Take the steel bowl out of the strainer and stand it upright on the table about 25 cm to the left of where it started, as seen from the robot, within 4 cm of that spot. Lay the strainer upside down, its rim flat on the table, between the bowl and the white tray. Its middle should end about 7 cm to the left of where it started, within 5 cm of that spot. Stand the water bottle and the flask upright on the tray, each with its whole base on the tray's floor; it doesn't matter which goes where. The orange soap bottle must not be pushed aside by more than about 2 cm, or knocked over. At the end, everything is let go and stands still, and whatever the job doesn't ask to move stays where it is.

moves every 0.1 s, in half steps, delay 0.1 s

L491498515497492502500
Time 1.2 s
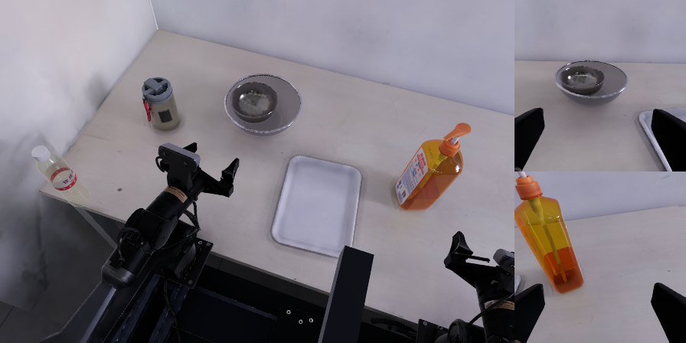C558 R612670315528535589593513466101 L479664363543525587590495457100

L479496531493482504500
L463494555490470506500
L453486573490464506500
L444488585493460504500
L436494591495460503500
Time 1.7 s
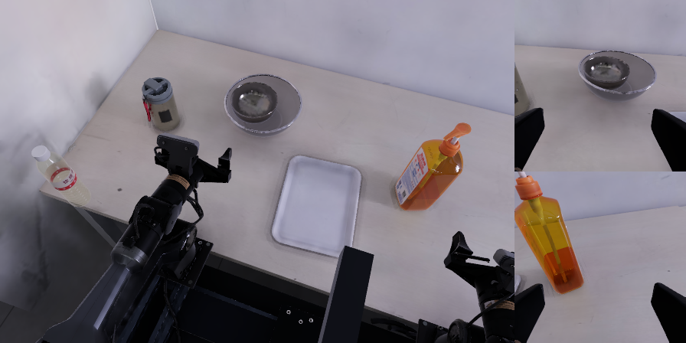C558 R612670315528535589593513466101 L471666373523537590597497477100

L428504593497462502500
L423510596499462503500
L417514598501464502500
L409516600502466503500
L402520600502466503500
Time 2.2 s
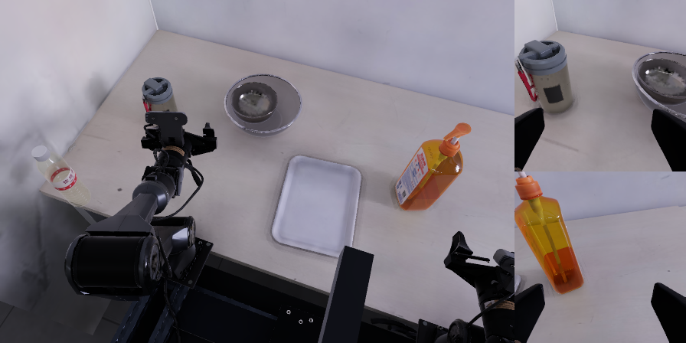C558 R612670315528535589593513466101 L457671389499543590600499501100

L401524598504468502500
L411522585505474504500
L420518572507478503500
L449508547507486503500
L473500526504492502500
